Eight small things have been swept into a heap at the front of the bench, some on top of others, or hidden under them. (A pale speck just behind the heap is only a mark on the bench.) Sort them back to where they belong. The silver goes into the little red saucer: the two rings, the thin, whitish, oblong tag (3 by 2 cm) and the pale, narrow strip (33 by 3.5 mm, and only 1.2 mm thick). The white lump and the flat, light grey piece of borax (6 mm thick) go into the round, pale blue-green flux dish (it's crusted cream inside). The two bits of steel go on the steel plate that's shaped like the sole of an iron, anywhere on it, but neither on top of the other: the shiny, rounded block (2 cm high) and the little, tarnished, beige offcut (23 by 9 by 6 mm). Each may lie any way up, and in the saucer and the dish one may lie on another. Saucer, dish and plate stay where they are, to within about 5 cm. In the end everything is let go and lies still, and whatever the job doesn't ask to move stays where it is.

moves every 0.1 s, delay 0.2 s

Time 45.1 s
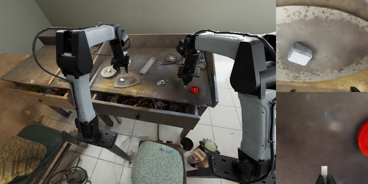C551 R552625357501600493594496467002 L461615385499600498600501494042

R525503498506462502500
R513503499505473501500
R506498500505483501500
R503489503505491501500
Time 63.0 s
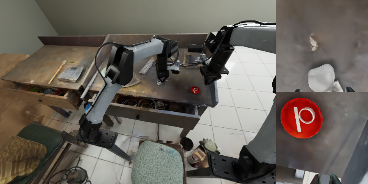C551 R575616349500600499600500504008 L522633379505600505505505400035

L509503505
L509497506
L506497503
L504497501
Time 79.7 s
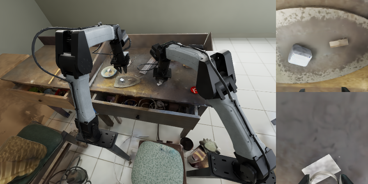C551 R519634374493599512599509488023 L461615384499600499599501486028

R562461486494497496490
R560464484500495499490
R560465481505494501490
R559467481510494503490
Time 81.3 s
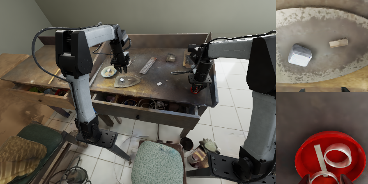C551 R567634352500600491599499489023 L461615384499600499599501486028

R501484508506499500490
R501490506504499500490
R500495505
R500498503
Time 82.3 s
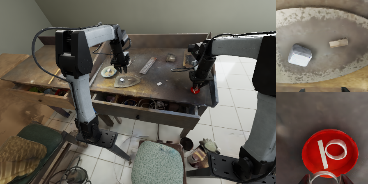C551 R567629354500600498600500491023 L461615384499600499599501486028

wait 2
R500505500
R500510500
R500514498
R501517493
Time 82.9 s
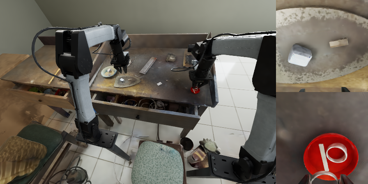C551 R566629354499600499600501491023 L461615384499600499599501486028

R501519489495500499490
R501521486494500499490
R502520486494500499490
R502519486494501499490
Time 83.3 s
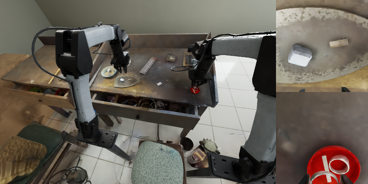C551 R566629357499600504600502491023 L461615384499600499599501486028

R502517486494501499514
R501517487494500499508
R501516487494500499506
R502516487494500499500
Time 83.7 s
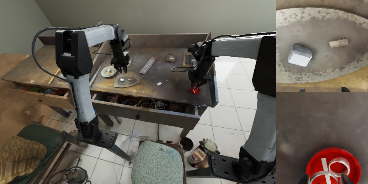C551 R566630357499600504600501491029 L461615384499600499599501486028

R502514489494501500500
R501510493496500500500
R500509495497500500500
R499501497
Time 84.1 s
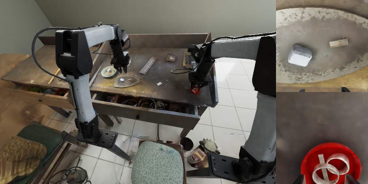C551 R567632355500600501600501491031 L461615384499600499599501486028

R499492501
R499477504
R499464509
R487458517504497501500
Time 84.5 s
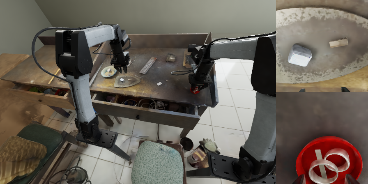C551 R567634353500600498600500491031 L461615384499600499599501486028

R476458521505493501500
R457468528506486502504
R441482530504481501500
R433493530503477501507
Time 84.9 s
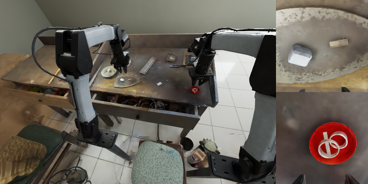C551 R564622355500600496600499495032 L461615384499600499599501486028

R431496530503475501505
R432495531510475503505
R432494533516475506500
R440498527517478507500
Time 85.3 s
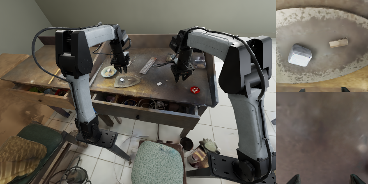C551 R542621364501600497598500519040 L461615384499600499599501486028

R447504525515480506500
R466512515508485503500
R479517509503489500500
R489510506501494500500
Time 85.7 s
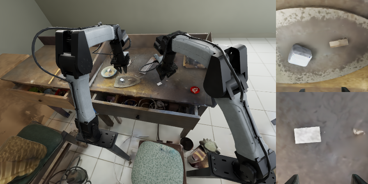C551 R523624372494599512592501540041 L461615384499600499599501486028

R492499507503496501500
R492491508504497502500
R492488507504498502500
R493488507504498502500
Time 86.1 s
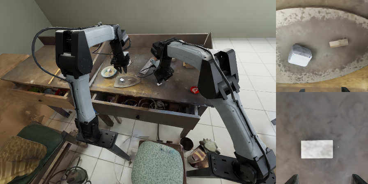C551 R521630372494599510589500545041 L461615384499600499599501486028

R493491505503498502500
R495495503
R496497501
R498498501
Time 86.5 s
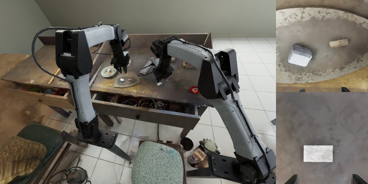C551 R520628373493599513589500547041 L461615384499600499599501486028

hold
hold
hold
hold
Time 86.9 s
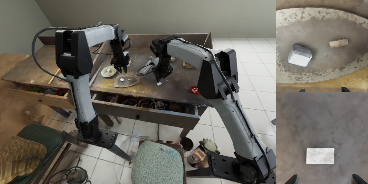C551 R519627374492599514588500547041 L461615384499600499599501486028

hold
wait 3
R499508498500501500500
R497517496499502500500
R498522494497502499500
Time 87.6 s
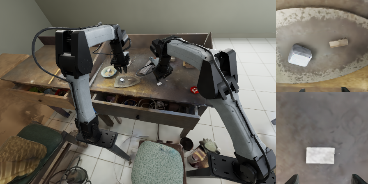C551 R519627374492599514588500547041 L461615384499600499599501486028

R500521491495502498500
R500520493495502498500
R501521495495502498500
R500518497496502499500
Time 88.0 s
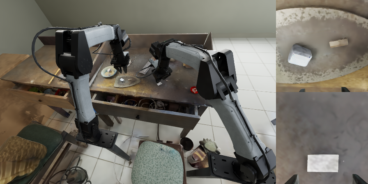C551 R518631374493599513588500547041 L461615384499600499599501486028

R498513500497502499500
R496506504
R495504507
R496504504
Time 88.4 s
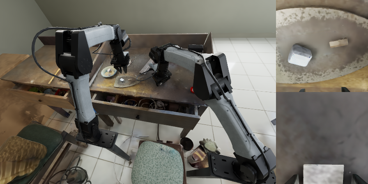C551 R519637373495600508588500547041 L461615384499600499599501486028

R498504501
R499504499
R499504499
R499504498
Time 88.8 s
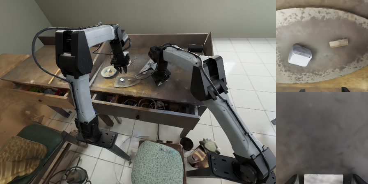C551 R518637375495599509588500547041 L461615384499600499599501486028

R499504498
R500504497
R500504497
R500504497
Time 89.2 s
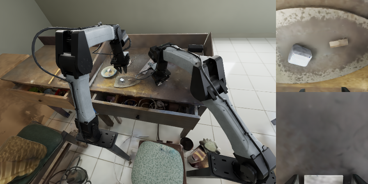C551 R518637375495599509589500546041 L461615384499600499599501486028

R500504497498500500460
R500504497498500500460
R499504498499500500472
R499504499499499500472
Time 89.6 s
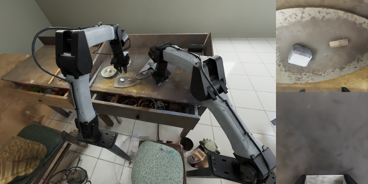C551 R518637375495599509589500545028 L461615384499600499599501486028

R499504498499499500472
R499503498
R499503498
R500504497
R500504498
R500504497
R500503497
R500503497
R500503497
R500499498
R499495498500500500490
R498487500503500502490
R499480500505500502490
R499469499506500503490
R499459499507500504490
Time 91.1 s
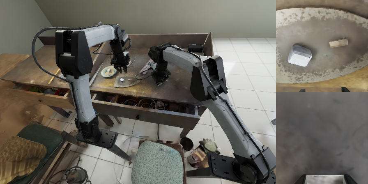C551 R518637375495599509589500545028 L461615384499600499599501486028

R506447499508505504490
R514435500508511505490
R530432498505522503490
R544436494500530502490
